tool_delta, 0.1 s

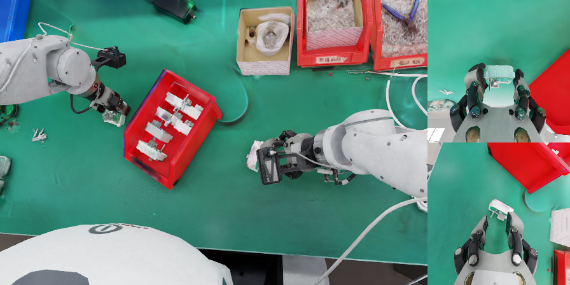R -55 776 139, -77 64 3, -12 -19 97, 41. L -469 819 304, -1 100 -7, 93 -1 -37, 57. Camera 850, -22 95 22, 97 23 0

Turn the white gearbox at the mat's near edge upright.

R509505496508491485499 L499501488500519500459
